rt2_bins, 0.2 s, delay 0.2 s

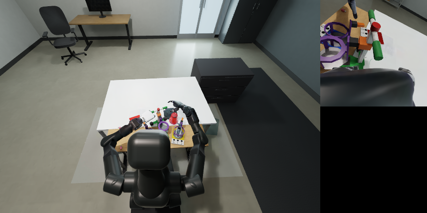R 637 -110 218, -4 83 -56, 89 28 35, 78, tips -55 78 168, -59 172 176, -50 91 113, -69 94 108, -86 95 101. L 512 59 207, 37 9 -93, 56 -82 14, 52, tips -5 111 153, -4 183 159, 16 107 102, 27 112 103, 43 113 105. Camera -95 -35 1141, 63 1 -78, 2 -100 0

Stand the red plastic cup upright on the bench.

0 128 124 124 123 132 125 1 128 128 128 128 128 128 128 128 128 128 128 128 128 128 128 125 146 130 114 139 133 84 128 128 128 128 128 128 128 128 128 128 128 128 128 128 128
